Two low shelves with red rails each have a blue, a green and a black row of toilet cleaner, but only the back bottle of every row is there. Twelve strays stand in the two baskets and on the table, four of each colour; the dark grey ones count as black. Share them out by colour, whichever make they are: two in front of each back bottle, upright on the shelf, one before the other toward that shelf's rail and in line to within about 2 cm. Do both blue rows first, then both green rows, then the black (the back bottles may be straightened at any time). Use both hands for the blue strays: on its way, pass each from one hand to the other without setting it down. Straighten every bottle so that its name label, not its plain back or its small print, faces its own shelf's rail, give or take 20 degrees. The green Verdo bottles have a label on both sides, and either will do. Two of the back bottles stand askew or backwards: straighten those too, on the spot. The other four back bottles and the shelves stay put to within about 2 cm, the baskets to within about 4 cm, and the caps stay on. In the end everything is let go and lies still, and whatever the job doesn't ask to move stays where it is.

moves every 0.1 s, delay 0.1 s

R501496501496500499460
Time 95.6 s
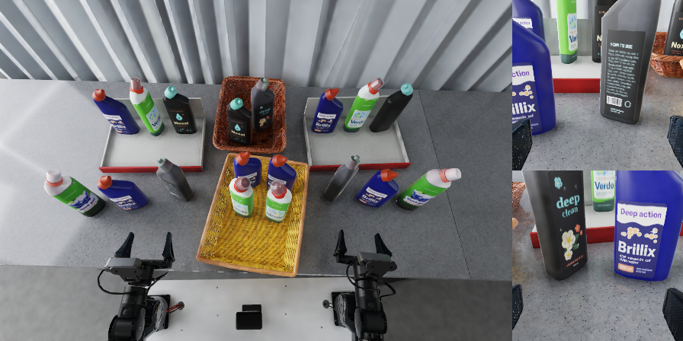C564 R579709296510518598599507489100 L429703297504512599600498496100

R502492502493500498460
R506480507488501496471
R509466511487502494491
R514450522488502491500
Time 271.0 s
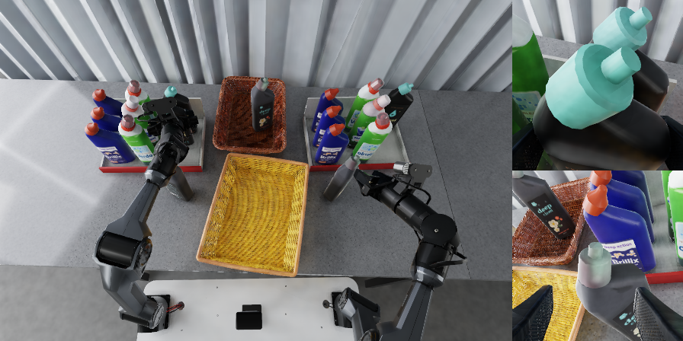C564 R575669326466548581589543512058 L440687386476552582596501527081

L501512501
L501508500
L500506500
L499513499497499500490
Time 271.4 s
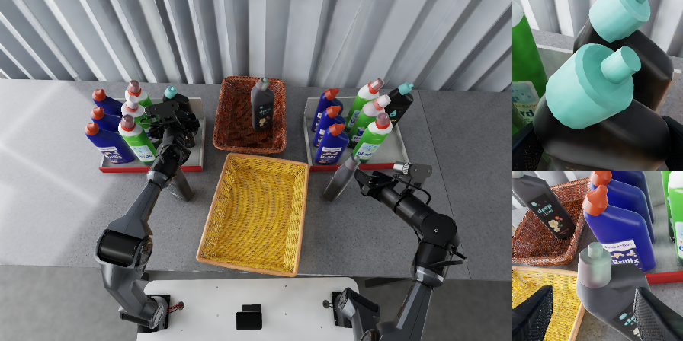C564 R575669326466548581589543512058 L440690386477552583597501526081

L497521498495498500490
R498507508500502500500 L496527496493497499519
R495514517499503500500 L495534495491496499519
R493517525499504500500 L497527492492496499516
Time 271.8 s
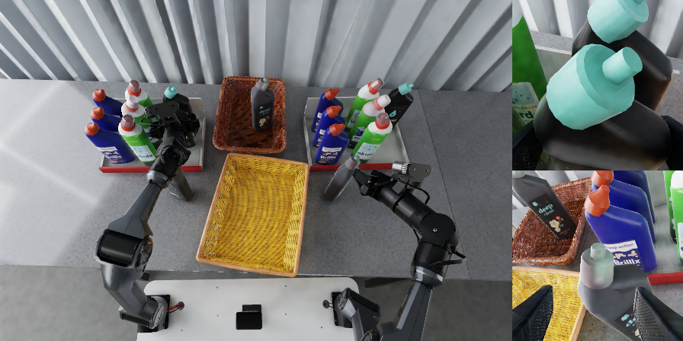C564 R573670327466548581589543512058 L440690386477551583597501526097

R493519529500503500500 L498520489493497500500
R494515526 L501512484494498500500
R495512521 L503505480495499501500
R498506514 L504503476496499501500
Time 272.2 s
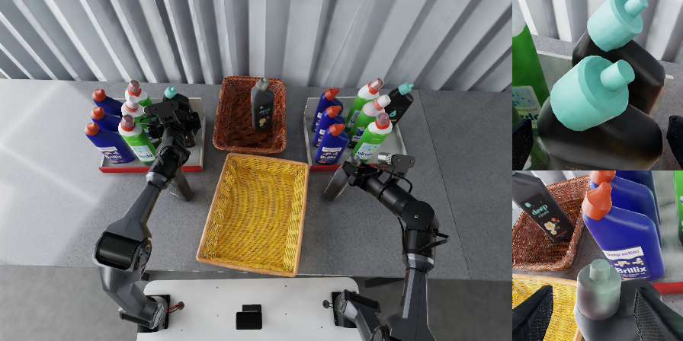C564 R570675336467549581589543511058 L442685384479549585597499525098

R499503509 L505503476496499501500
R500501504501501500460 L502514482494499501500
R501500502501501500460 L498523489492498502500
R502499500502501500460 L496532494491497502500
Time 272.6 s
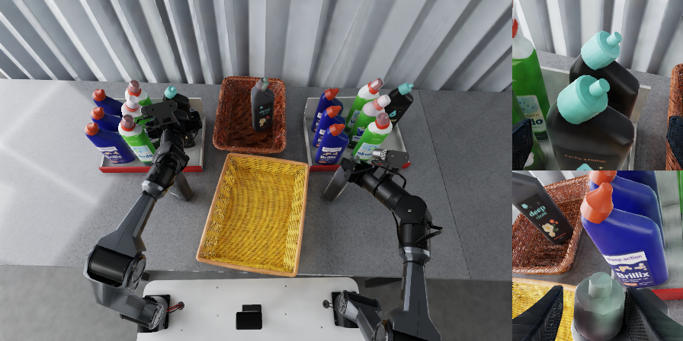C564 R569676338467549581589544511037 L444677380481545587597497523098

R502498500502501499470 L496535496490497502500
R502498500502501499470 L496535496490497502500
R503498500501502499470 L496535496490497502500
R503483501504502500490 L497531497492497502500
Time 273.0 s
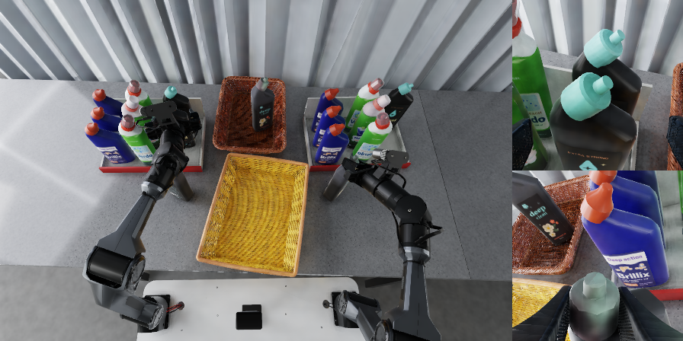C564 R569677338467549581589544510031 L443679379479547586597498524098

R502467501506503501490 L499523498494499501500
R501465500504502500490 L500514499496499500500
R500463499503500499490 L500505500
R500468499503500499490
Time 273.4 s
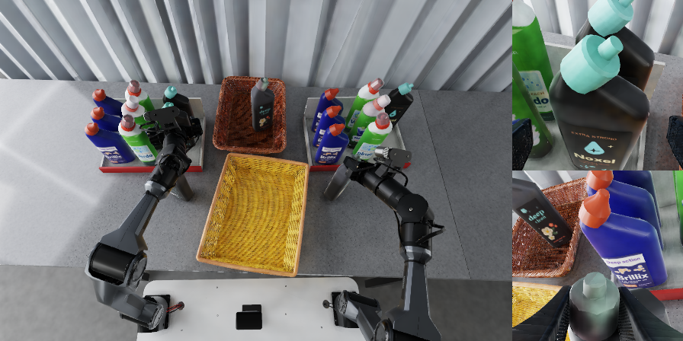C564 R569674338468549581589545508031 L443685378478552583597501526098

R500475499504500499490 L500498501
R501480500505501499490 L500497501
R501480501506501499490 L501497501
R501479501506501499490 L500497501
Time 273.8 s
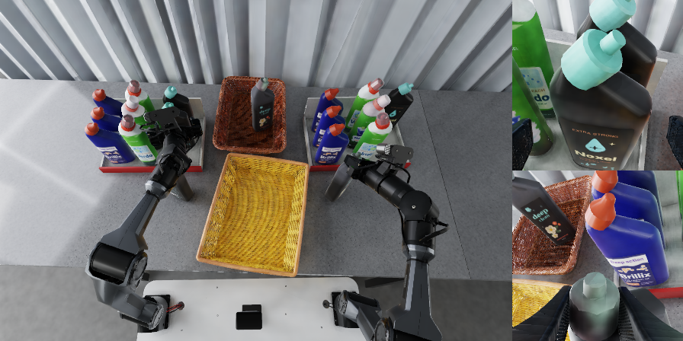C564 R569672338467551579589545509031 L443686378477552582597501526098

R501480501506501499490 L500497501
R501482501505501499490
R501487500504501499490
R501491500503501500490
